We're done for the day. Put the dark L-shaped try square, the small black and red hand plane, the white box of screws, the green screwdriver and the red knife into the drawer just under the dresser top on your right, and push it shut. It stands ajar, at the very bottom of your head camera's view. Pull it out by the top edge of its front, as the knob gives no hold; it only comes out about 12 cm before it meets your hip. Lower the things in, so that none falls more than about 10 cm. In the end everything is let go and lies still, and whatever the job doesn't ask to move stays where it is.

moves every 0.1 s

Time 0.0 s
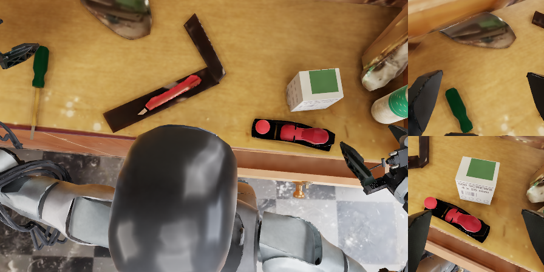C581 R564623269473558577595504530082e569619205 L415629317547559566583497444082e414620254

R505514498497503499500 L512501497498503500493
R509529496494505498500 L523502493496507501493
R508526497495504498500 L521501494496507501500
R507527497494504497494 L523501494497507501489
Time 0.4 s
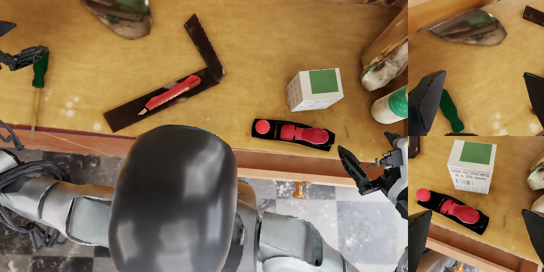C581 R566631268477562575597506525081e566621202 L420630315550562561579496439073e414620253

R509532495493506497494e491501486 L526503493496508501489e498493494
R511540493491508497500e489501484 L532504492496510502494e498492494
R505528496494504498500 L525501494497507501500
R503527497495504498494 L525502495498507501488
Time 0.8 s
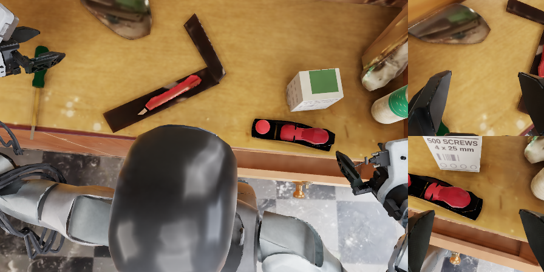C581 R569642266485569571599506516075e563623198 L429632313554566552573494432062e413618252

R504533494493506497494 L526506494497508502489
R506540491491508497500 L530507493497509503494
R504529493493506497500 L522506495498507502500
R504529494493506497500 L522508495498507502487
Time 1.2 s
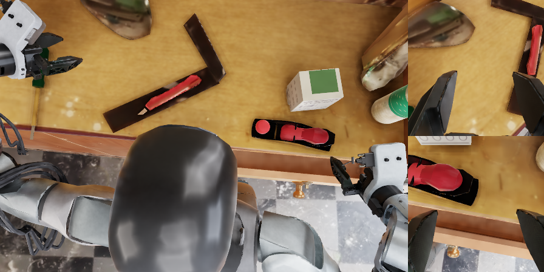C581 R571654263492575565600505507072e561626197 L437634311556569545567495426051e413618253

R505533493493507497500e495503495 L524510495498507502488e501499502
R505540491492509498500e494505495 L529512494498508503494e501499503
R502529494494506499500 L522509495498506502500
R502529495494506499500 L522509495499506501500
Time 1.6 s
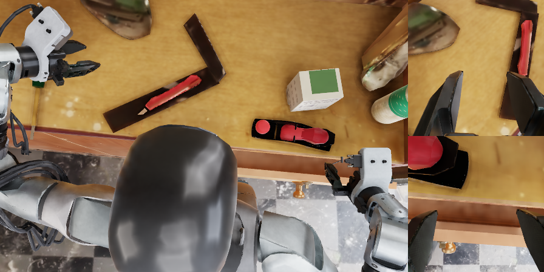C581 R573666261499581559600503496072e559628196 L445637309557572539561495421042e414618254

R505533494493507498500 L524512494499506502500
R505531493493507498500 L523511495499506502500
R502528496496503499500 L520512495499505501500
R501526499 L519514495499504500500
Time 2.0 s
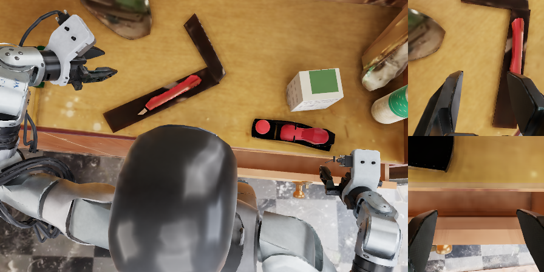C581 R574677259504585553599503489072e558631196 L453641307558573535555495417042e415621256

R500525499 L521514494500505500500
R499523496 L521512494501505500500
R497513482 L519513494501504500500
R496508465 L517513495501503499500e502509500
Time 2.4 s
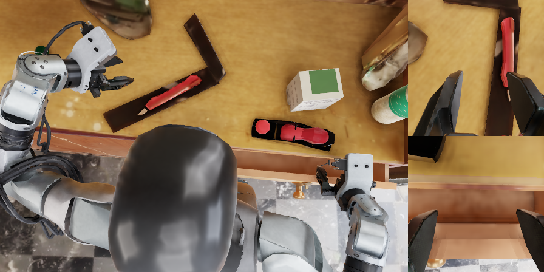C581 R575682258505581558600500490071e555632194 L460646305560573532551495414042e416626258

R496507466496500501500 L511509497e500503498
R496506464495501501500 L513509496501502499500
R495505460496501500500 L515510496502502498500
R496504459496501500500 L516512494502502498500
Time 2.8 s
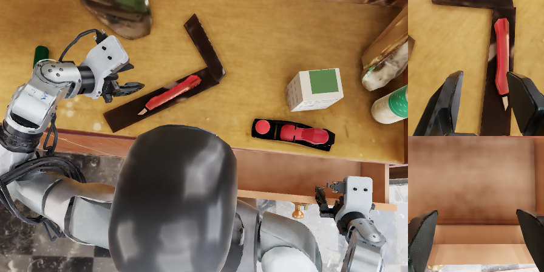C581 R573682246505582557600501490071e548626186 L464651304562572531549495413042e417629258

R497504465496500500500 L514512495
R497495477497500501500 L512509496502501499500
R498486484497500501500 L511508496e500503497
R500473495 L510508496501501499500e499501496
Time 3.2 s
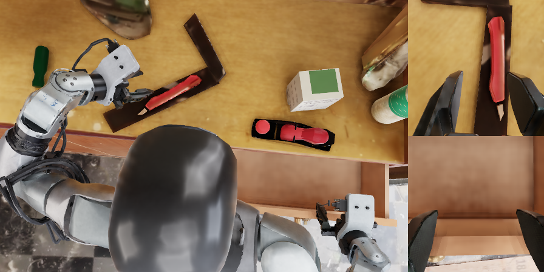C581 R573682238505584553599501489071e543622183 L468654302563571532549496413042e417632257

R499463508500499500500 L511507495
R498471511 L509504497
R499472512501497500500 L505501499
R500470512501496500500 L502500500
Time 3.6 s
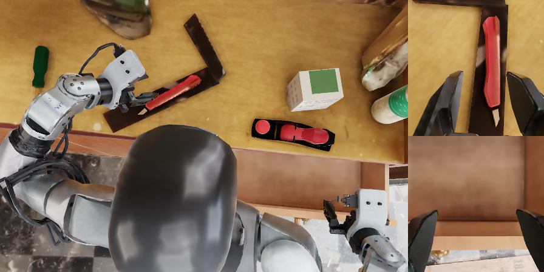C581 R574670241505584554600500491071e546617183 L470656301563571531548496412042e417633257

R500468513501495500500
R500472512501496500500 L501498501
R499481508 L502498500
R499484506 L501499500e498495498
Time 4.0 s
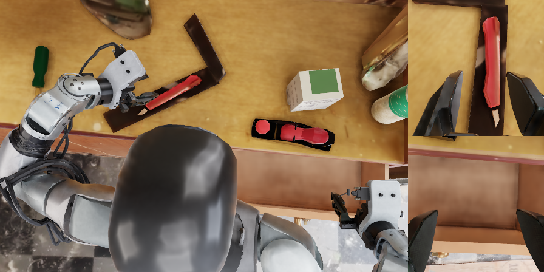C581 R574662245503584555600500495071e549613185 L470656301564570532548496412042e417633257

R499486505e505487503 Le497495498
R499487505500498500500e505486503
R500489504
R501490505
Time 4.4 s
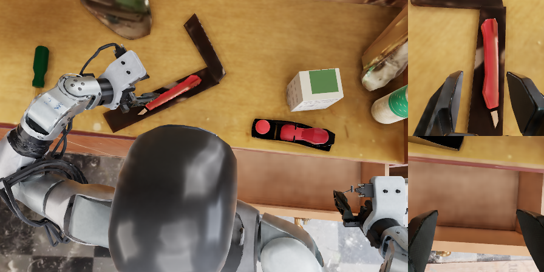C581 R574658247501584555600501497071e551610185 L471656301564570532547497412042e417632256

R501491504
R500492502500499500500
R501493502
R501493502
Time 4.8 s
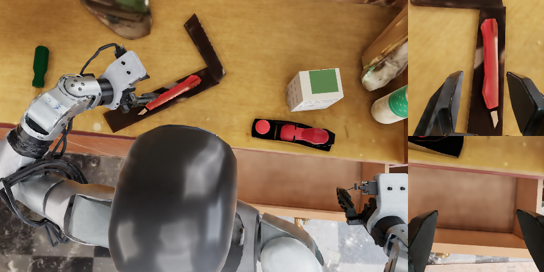C581 R574655248501583555600501497071e552609186 L471656301564570531547497412042e417632256

R500495501
R500497500
hold
hold
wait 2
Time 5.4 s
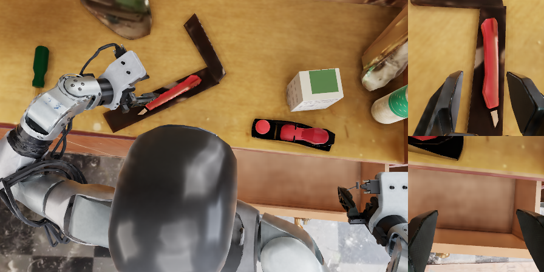C581 R575655248501583555600501497071e552608186 L471656301564570531547497412042e417632256

hold
hold
hold
L508510500500501502494
